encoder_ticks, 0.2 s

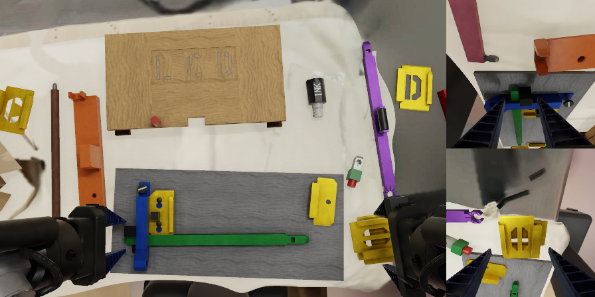R joints -11 -72 30 -129 -57 79 42, 213 -295 56, 0 -4 -100, -99 -14 0, 88. L joints -7 56 -32 -124 57 71 -46, 215 165 22, 1 -30 -95, 100 2 0, 50. Camera 304 1 749, 10 -3 -100, 0 -100 3
1923,1229,2388,579,1395,2946,2521,88,1964,2685,1685,635,2692,2851,1521,50

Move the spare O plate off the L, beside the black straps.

1925,1242,2401,596,1411,2937,2515,89,1954,2673,1675,658,2694,2851,1534,50
